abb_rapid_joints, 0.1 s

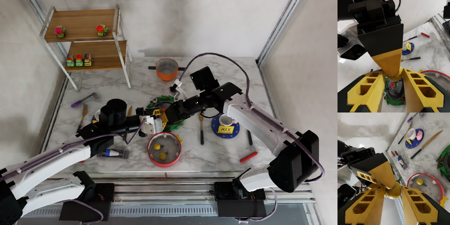R joints 34 85 71 -44 -53 10, 220 -8 251, -14 85 -50, 55 -35 -75, 29. L joints -42 63 39 5 24 46, 215 5 250, 34 -89 -29, -81 -13 -57, 29. Camera -109 -6 850, 50 -1 -86, -1 -100 1
T_ROB_R: MoveAbsJ [33.6,84.6,71.5,-43.6,-52.7,10.0], vmax, fine, tool0;
T_ROB_R: g_MoveTo 28.9;
T_ROB_L: MoveAbsJ [-42.2,62.5,39.0,4.5,23.8,45.7], vmax, fine, tool0;
T_ROB_L: g_MoveTo 28.8;

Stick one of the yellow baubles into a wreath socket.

T_ROB_R: g_MoveTo 22.7;
T_ROB_L: g_MoveTo 24.7;
